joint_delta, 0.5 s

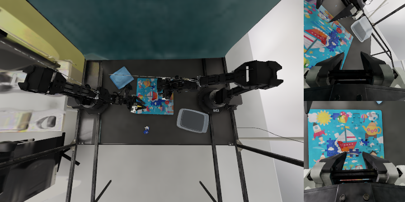R joints -9 3 39 1 13 -10, 67 -50 84, 8 58 -81, 100 -4 8, 41. L joints -6 -2 59 1 -34 -49, -46 56 124, -11 -92 -37, -68 -21 70, 44. Camera -156 -10 807, 20 2 -98, 0 -100 -2

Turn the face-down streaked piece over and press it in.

R423742164486958446492 L422501359517859877501
